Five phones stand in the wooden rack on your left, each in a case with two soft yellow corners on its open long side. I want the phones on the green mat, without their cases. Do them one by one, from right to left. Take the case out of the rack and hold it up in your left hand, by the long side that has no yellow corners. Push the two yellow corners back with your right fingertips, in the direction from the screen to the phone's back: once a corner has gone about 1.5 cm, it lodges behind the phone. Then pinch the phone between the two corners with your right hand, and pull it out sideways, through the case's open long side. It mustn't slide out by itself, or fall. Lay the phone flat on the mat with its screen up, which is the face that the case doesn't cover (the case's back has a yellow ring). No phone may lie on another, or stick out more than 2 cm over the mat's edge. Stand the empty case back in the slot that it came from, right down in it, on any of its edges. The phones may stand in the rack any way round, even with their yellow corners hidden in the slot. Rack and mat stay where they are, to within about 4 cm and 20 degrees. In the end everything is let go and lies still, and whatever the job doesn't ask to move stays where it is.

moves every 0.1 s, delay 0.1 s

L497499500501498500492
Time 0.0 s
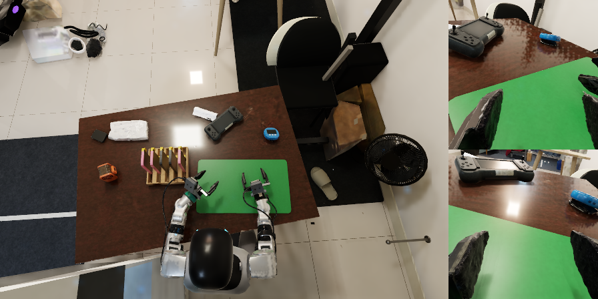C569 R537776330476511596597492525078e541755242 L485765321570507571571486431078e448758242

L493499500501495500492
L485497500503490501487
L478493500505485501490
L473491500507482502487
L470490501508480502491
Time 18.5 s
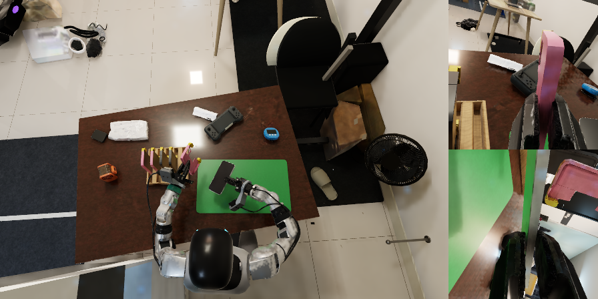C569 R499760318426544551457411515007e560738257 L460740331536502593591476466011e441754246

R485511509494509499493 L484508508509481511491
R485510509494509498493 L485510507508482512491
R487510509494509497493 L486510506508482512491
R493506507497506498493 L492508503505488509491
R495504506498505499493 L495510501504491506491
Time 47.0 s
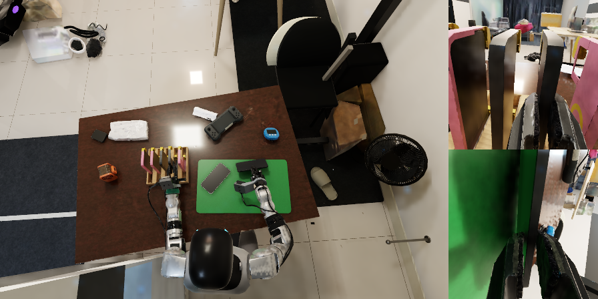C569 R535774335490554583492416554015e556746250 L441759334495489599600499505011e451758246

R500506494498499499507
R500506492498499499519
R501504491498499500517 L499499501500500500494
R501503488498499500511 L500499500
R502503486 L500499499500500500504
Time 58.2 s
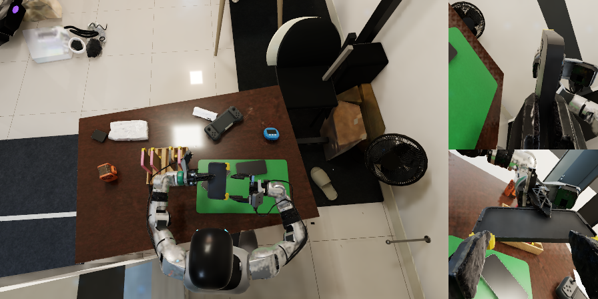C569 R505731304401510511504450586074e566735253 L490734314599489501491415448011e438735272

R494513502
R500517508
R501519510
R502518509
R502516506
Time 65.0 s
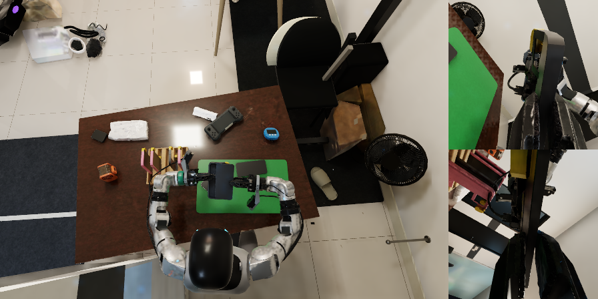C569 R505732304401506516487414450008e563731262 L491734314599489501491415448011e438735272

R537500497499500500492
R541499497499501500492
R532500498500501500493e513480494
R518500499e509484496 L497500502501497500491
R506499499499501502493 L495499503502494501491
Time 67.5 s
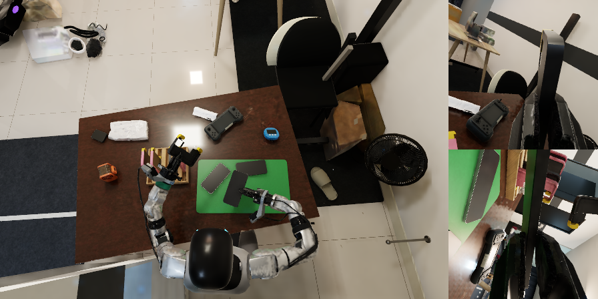C569 R515752303416531544462407494008e573728246 L456713330547469583572460444011e439751254

R492507501495508499493 L471505506510480510491
R491508501494508499493 L471507505510481511491
R491508501494508499493 L470509505509480511491
R491509500494508499493 L470509505509480511491
R492509500494508499493 L470509504509481511491
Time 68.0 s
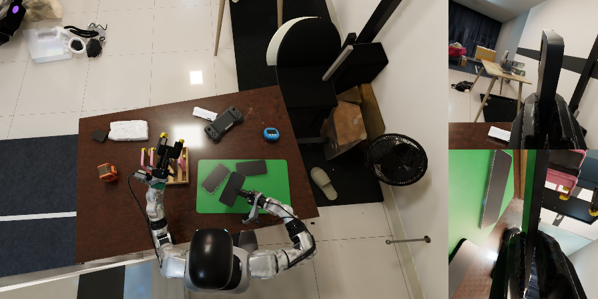C569 R511757303423539551459409508007e572731244 L443712331527458587590479462011e440752252

R492509500494508499493 L469509504509481512491
R492509499494508499493 L475515504506482511491
R491510499494508499493 L480522504502484510491
R492509499495507499493 L489534504494488508491
R492508500495507499493 L495542504488490506491
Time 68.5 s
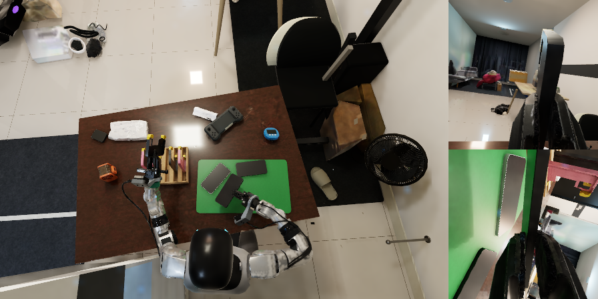C569 R507763304431547555458412523007e569736242 L431716332510451587599494485011e443753252

R495506499496505499493 L500540503487493504491
R495506499497504499493 L504541503486495504491
R495506499497504499493 L504545504485495503491
R494505499498504500493 L505545504485495503491
R496504499498503500493 L505541503486496503491
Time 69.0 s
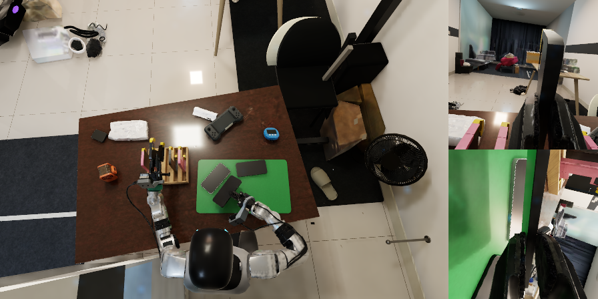C569 R505767304437553556458415532007e567739242 L430731333502467594600496496011e444755248

R497503499499502499493 L504536502488497503491
R497501499499502499493 L504532501489497503491
R497500499 L505528501490498503491
R497499500 L505525500491498502491
R498500500 L505521500493499502491
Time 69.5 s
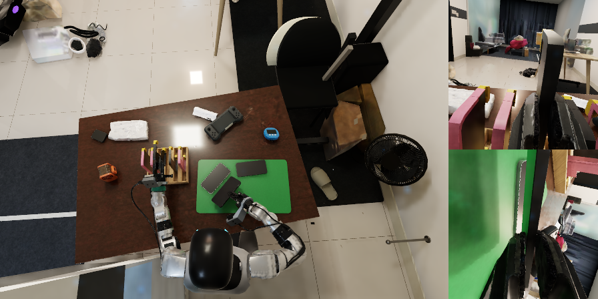C569 R504768304440556557458417537007e566741242 L430741334498479598600497502011e445756247

R498500499501501501493 L504519499494499502491
L504518499494499503491
R498499500 L505518499494499503491
R497498499500500500493 L505518499494500502491
R497499499 L505517499494500502491
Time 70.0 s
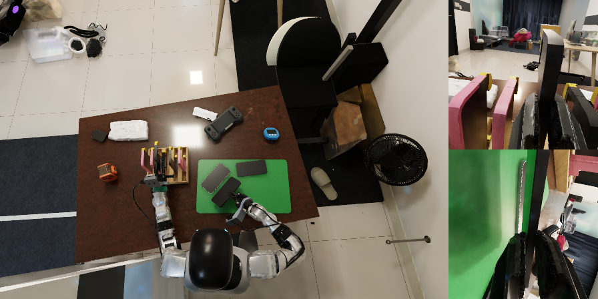C569 R504769304440556557458417538007e565741241 L430745334496484599600497504011e446756247

R498498500 L505514499495500502491
L505512499496500502491
L505510498497500502491
L505510498497501502491
L505509498498501502491
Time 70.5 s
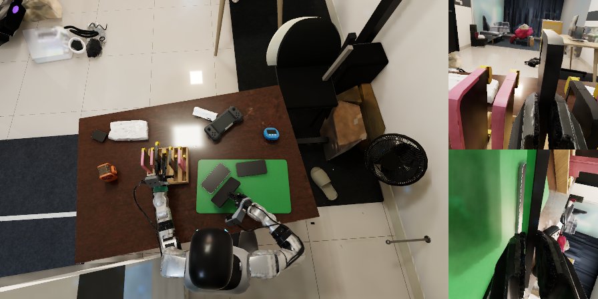C569 R504769304441557557458418538007e565741241 L430747335495486599600497505011e446756246

L504508498498501502491
L503505499
L502503499
L501502500
hold
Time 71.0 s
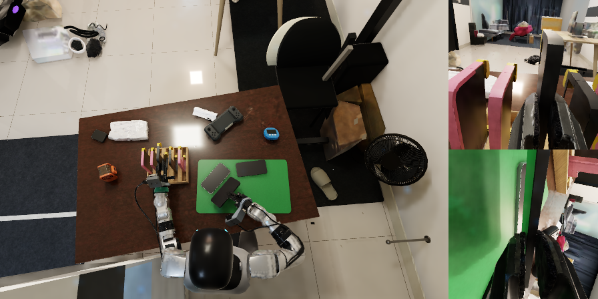C569 R503769304440556557458417538007e565742241 L431749334496488599600499504011e446757246

hold
hold
hold
R500507500 L500506500500499500491
R500513500 L499512500500498499491
R500517499 L499517500
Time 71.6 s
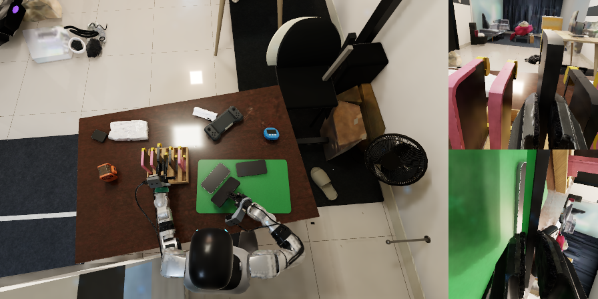C569 R503770304440556558459417537007e565742241 L431751334495489599600499505011e446757246

R501517498 L500518500
R501513498 L500517501
R501510498 L500516501
R500506498499500500514 L499512500
R500504498 L499508500
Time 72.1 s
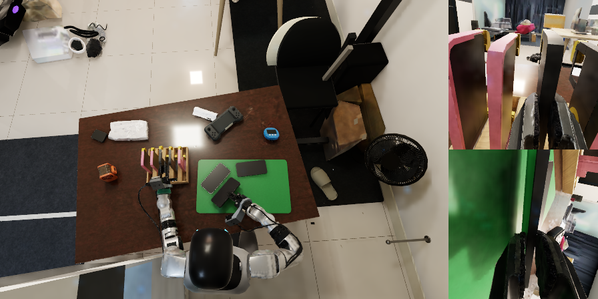C569 R504774304441556558459417537009e563743241 L431759334494489599600498506011e448757247

R501503497499500500516 L500503500501500500514
R503504496499500500507
R505504495499500499519
R506503494499500499517 L500499501500500500494
R509501493500500499511 L500499500
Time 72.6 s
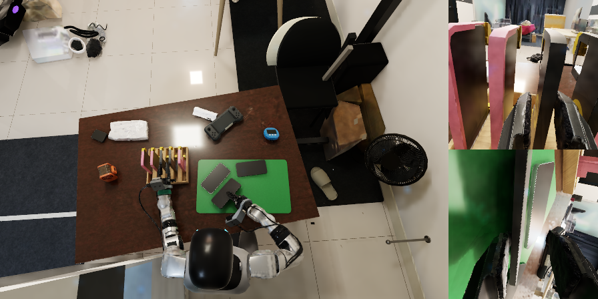C569 R504775303440556558459417537037e564743240 L431760334494488599600499506022e448757248

R510500492 L500499499500500500504
R512499491 L500499493500500500509
R513498490 L500500487500499500507
R512491491 L501500480500497500500
R509483492 L501498478500496500500
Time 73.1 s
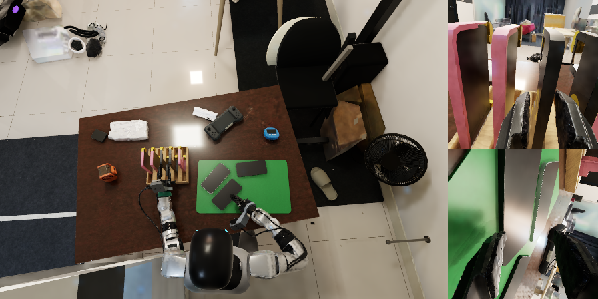C569 R509774299441556558458417537044e567740237 L431760331493488599600499507026e449757245

R504475495 L497497482500496500500
R503475498 L494496488501496501500
R502477500 L492499492500496500500
R502487499 L493501494500497500500
R502495499 L490501496500497500500
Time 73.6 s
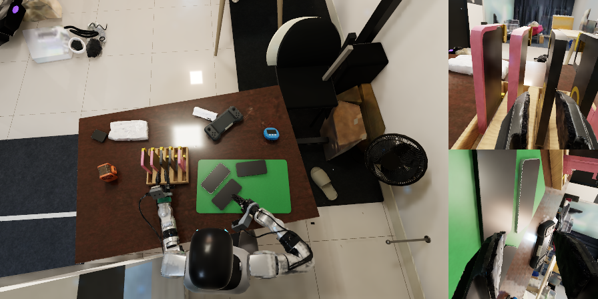C569 R510764298440555558459416536044e570735235 L429759325488488599599499512026e450759239

R503501499 L488502498
R503503499 L486502498499497500500
R503503499 L487501499
R503503499 L489501499
R503502499 L489501499500498500500
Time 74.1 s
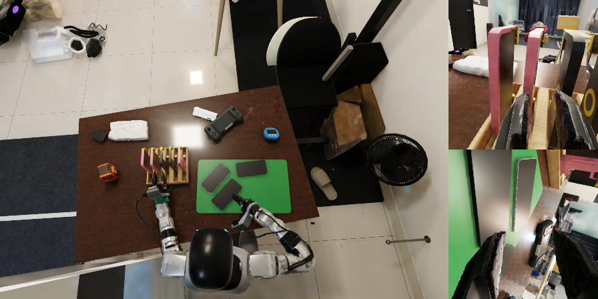C569 R510763298440555558459416536044e571735235 L425760324485488598599500515026e449758239

R502502500 L489501499
L490500499500498500500
L493501499
L496500499
L497501499
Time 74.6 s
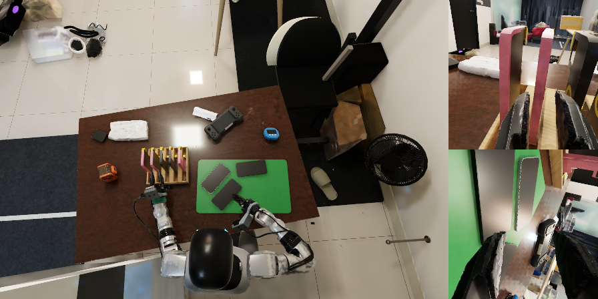C569 R510764298441556558459417537044e571735235 L423760324483488598599500517026e448758240

L497500499
L497500499
L497500499
L498501499
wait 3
R500499500499500501500 L499501505499503500500
L499501510499506500500
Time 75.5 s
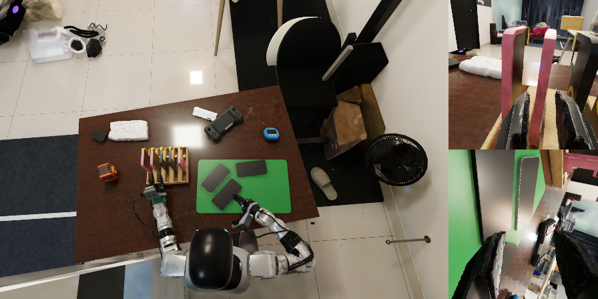C569 R510764298441556558459417537044e571735235 L422760324483488598599500517026e447758241

R501497500498499502506 L499500518500510500500
R503496501498499502506 L499501523500512499500
R504494502497499504507 L498502519500509499500
R503493503497499505500 L499504513499504499500
R504492503496499506505 L500503506500501499474
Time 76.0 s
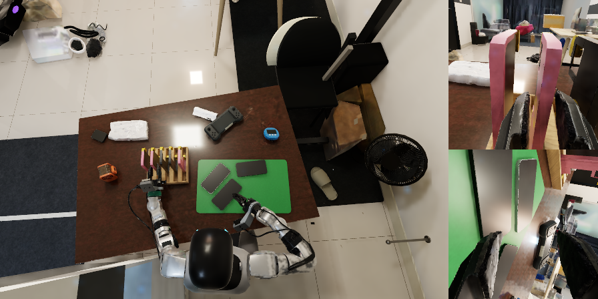C569 R511763298438556555461417540052e572733236 L421759332496489599600500504026e443754249

R505490503495498506500 L501500504500500500474
R506489503494498507505 L501499502501500501488
R505488504494498508500 L501498502500501501491
R505488504494499508505 L501498502500501500491
R506488504494499508500 L501498502500501500491
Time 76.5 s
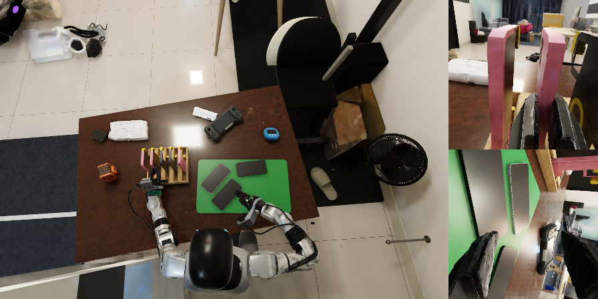C569 R513759299431554549468417546060e573730239 L421760333497489599600500503011e443754251

R506488503494499507505 L501493501
R507489504494498507500 L501488501
R506488504494498508505 L501473502502501500491
R507489504494498508500 L501459503505501501491
R505493501496499505500 L501464503505501500491
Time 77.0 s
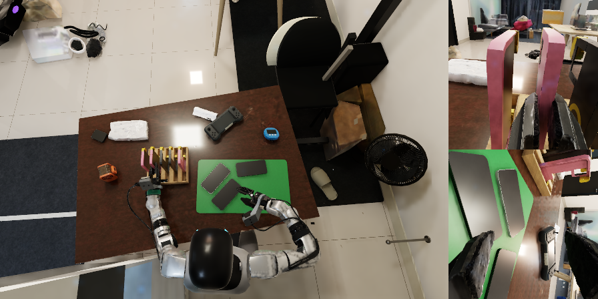C569 R515754301424550542475418552067e574728241 L421757334497491600600499503011e442754249

R504494501496500504500 L502464504507502500491
R504493502496499504500 L501462505508502499491
R505492503496499505500 L500456506510503500491
R505492503496499505507 L500452508512503499491
R505493502496499505507 L498451508513503499491
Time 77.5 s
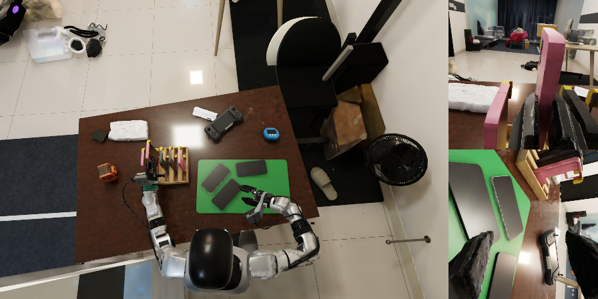C569 R516752301420546537480420557069e574727243 L421742336500482598600499500011e440753250

R505492503496499505500 L499450508513504499491
R505494502497500503500 L498465504510502500491
R505493502497500504500 L500467504508503499491
R505492503496499505500 L501463504509505498491
R505492504496499504500 L502462504509505498491
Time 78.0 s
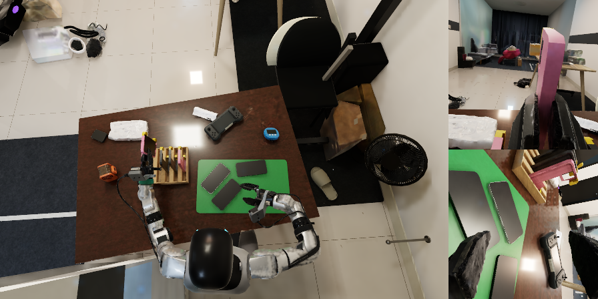C569 R518750302416544533484422561074e574726245 L421727340505470595600498495011e438749255

R504491503495499506500 L506470500505508496491
R504490503495499507500 L510479498499512495491
R504488504494499508500 L517482495496516494491
R503488505494499508500 L520487493494518493491
R501488505494499508500 L522492492492519493491
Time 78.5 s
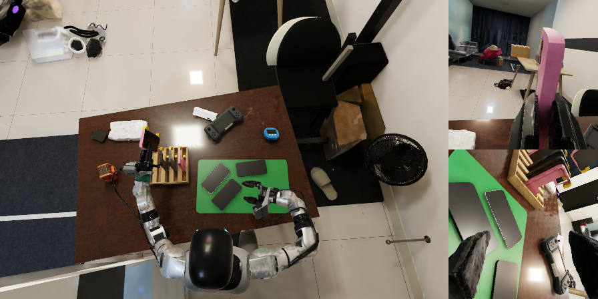C569 R519747303412539528488426566074e573726248 L425719340518470594597491479011e435746257

R500488505494499508500 L521493491491519493491
R499488505494499508500 L521493491491519493491
R498488505494499508500 L521493490491519492491
R497488505494499508500 L521493491491519492491
R496488506494499507500 L522491490492519492491
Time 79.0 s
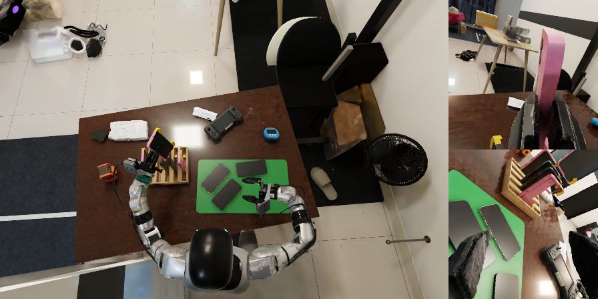C569 R518742304407531521494432573074e571727251 L434720338541485590587476456011e430742256

R496488506494499507500 L521491491492519492491
R496488506494499508500 L522494491490519492491
R496488506493499508500 L522495490490519492491
R496488507493499508500 L523496489490519492491
R497488507494499507500 L526499487491519491491
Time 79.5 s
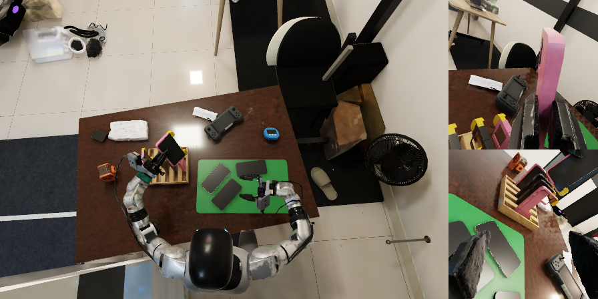C569 R515738306404522516499439579074e569728254 L444720336563494577569460440011e427737259

R497489506495499507500 L529501485491519491491
R497490506495500506500 L531502483491520491491
R497490505496500506500 L533502482491520492491
R498491505497500505500 L533503482491520492491
R499492504497499504500 L533503482491519491491
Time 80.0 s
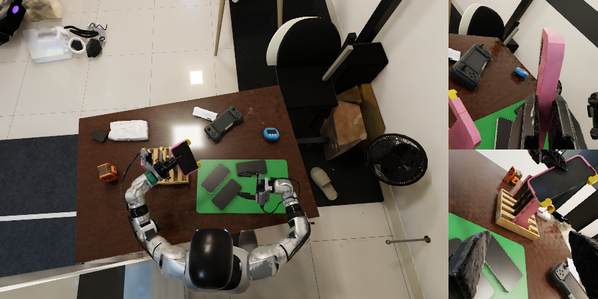C569 R513735308402514512503446584074e568729256 L457724330582499557547443433011e428735262

R500494504498500503500 L533503482490519490491
R500494503 L533502481490519490491
R500495503 L533502482491520491491
R500496503 L533502482491520491491
R501496503 L531503483491518491491
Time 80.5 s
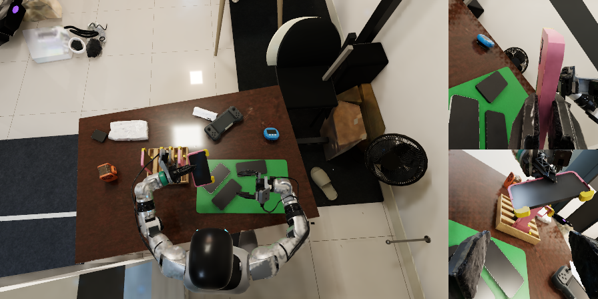C569 R512734308401512511503448586074e567729257 L473730323595498532521427434011e431735265

R501496503 L527503485491516492491
R501496503 L520500489494513493491
R501497502 L516498491495510494491
R501498501 L514497493496508495491
R501498501 L513495493497508495491
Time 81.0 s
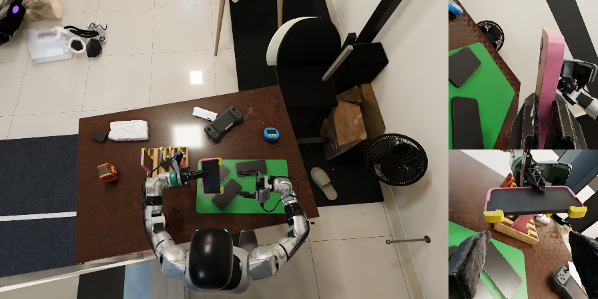C569 R513734309401511511504448585074e567729258 L484734317599495513503418442011e435736269

L510494495498507495491
L508494496498505495491
L506493498499504495491
L506492497499504495491
L507493497499504495491
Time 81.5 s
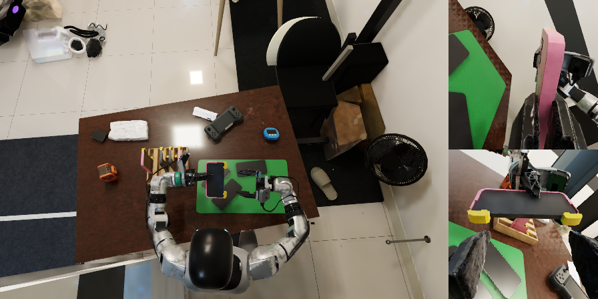C569 R513733309401511512504448585074e567729258 L488736315600494505497415447011e438736270

L508493497499504495491
L505492499500503495491
L503491500501502496491
L501490501502501496491
L501489501502501496491
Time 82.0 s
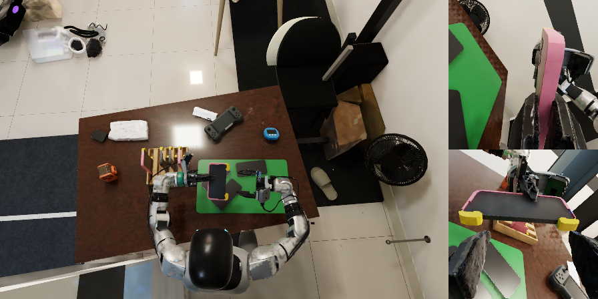C569 R513733309401511512504448585074e567729258 L490737314600492501494414449011e439736271

L501489501502500496491
L501489501502500496491
L500490501501500496491
L500494500
L500496500
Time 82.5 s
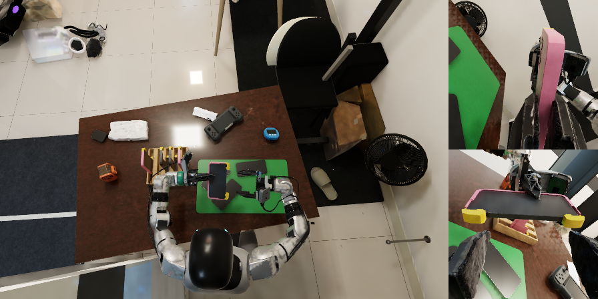C569 R513733309401511512504448585074e567729258 L490735314600490501492415448011e439735271

hold
hold
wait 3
R488498492498499500500
R476494483496498500500
R476497483496497499500
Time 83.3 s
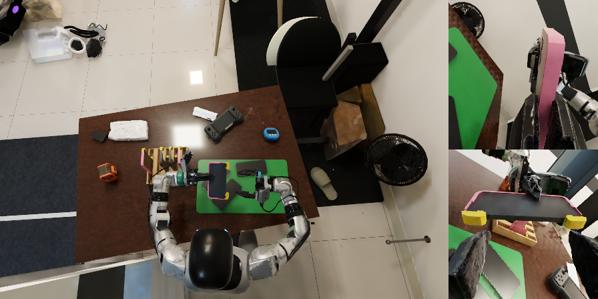C569 R512732309401510512505448585074e568728257 L490734314599489501491415448011e439735272

R478503488497498500500
R480507494
R486511499
R494515502
R500518508
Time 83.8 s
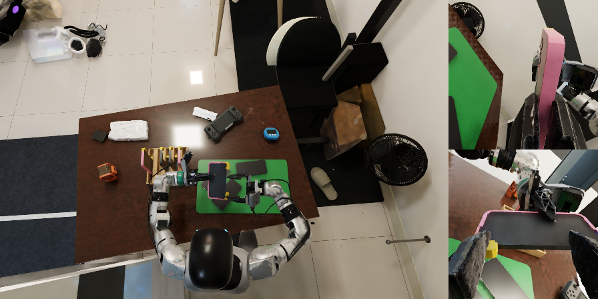C569 R503732304401510509503450587074e568729257 L490734314599489501491415448011e439735272

R502521509
R501520509
R502517506
R500496494
R497477482
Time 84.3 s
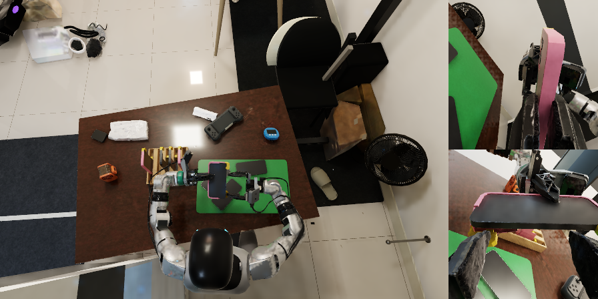C569 R503738308401510510504450587074e564732259 L490734315599489501491415448011e439735272

R496471496
R495474517
R498482527
R503498520
R504508512
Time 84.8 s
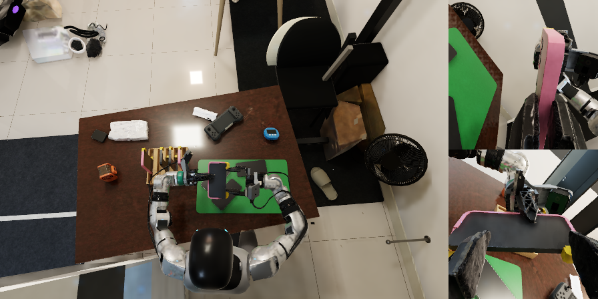C569 R502728311401511509502450586074e565727262 L490734314599488501491415448011e439735272

R503515510
R502517511
R502516510
R502515508
R501507502
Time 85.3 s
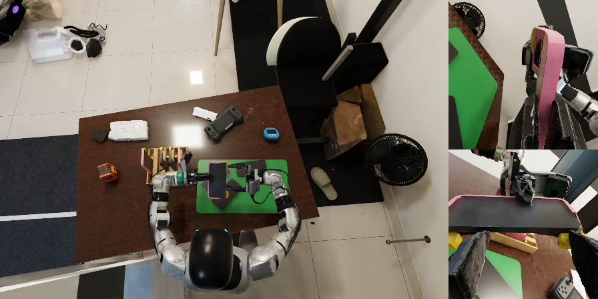C569 R503733315401510509503451587074e561730265 L490735315599489501491415448011e439735272

R500501497
R500500492500500499460
R499502491500500499460
R499503491500499499475
R499503491500499499494
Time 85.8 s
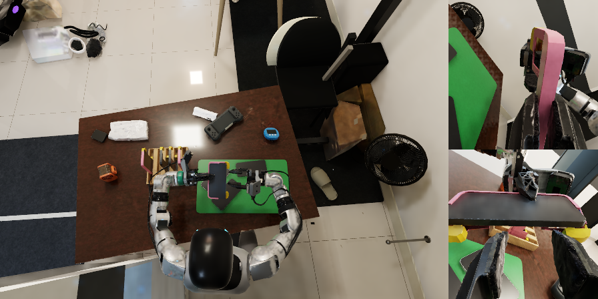C569 R504734314401511510503451587038e562730263 L490734314599488501491415448011e439735272

R499504491
R499504491
R499503494
R499503497
R499503499
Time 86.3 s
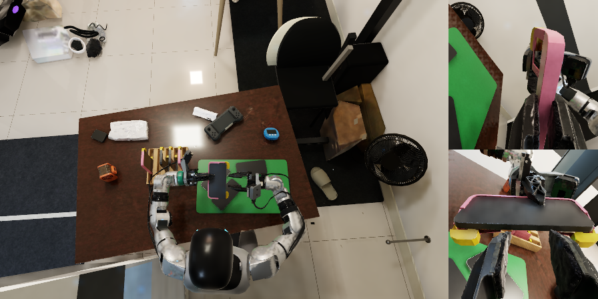C569 R504734311401511509503450587035e564730261 L490734314599488501491415448011e439735272

R499503499
R499503499
R499503499
R499503499
R499502499
hold
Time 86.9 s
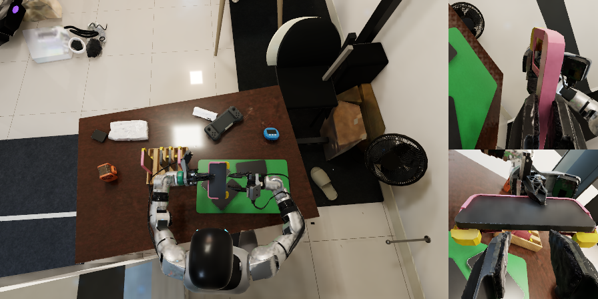C569 R504734311401512509502450587035e564730261 L490734314599489501491415448011e439735272

hold
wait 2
R501500500500508501500
R501500500500516501500
R499499498523511496500
R497496499546502491500
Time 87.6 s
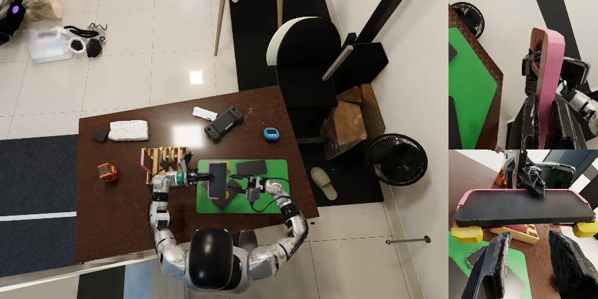C569 R505736311403512521512449585035e566730257 L490734314599489501491415448011e439735272

R499495500560497487500
R501498500562497486500
R502500499563496485500
R502501499563496484500
R504503500562498483500
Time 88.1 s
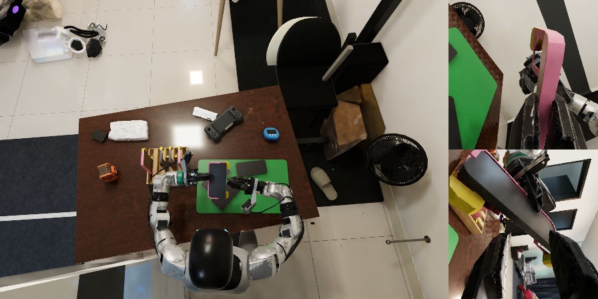C569 R503731308404506527498401514035e563734259 L490734314599489501491415448011e439735272

R506504502561499483500
R499505504540493489500
R489504505520485493500
R483505503504487497500
R484509501499494498500
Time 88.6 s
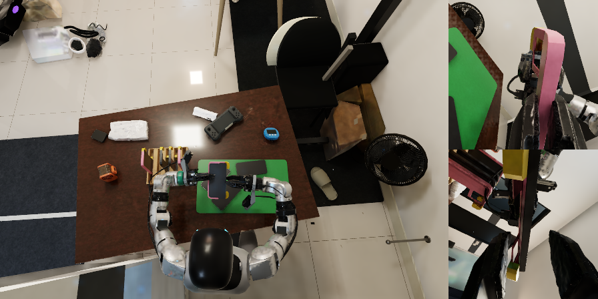C569 R500731306402504518488414451035e558736263 L490734314599489501491415448011e439735272

R489506499499498500484e502495502
R493501500500500499484e506492502
R496498500500500500479
R495497499499499502486
R498499500500499500494
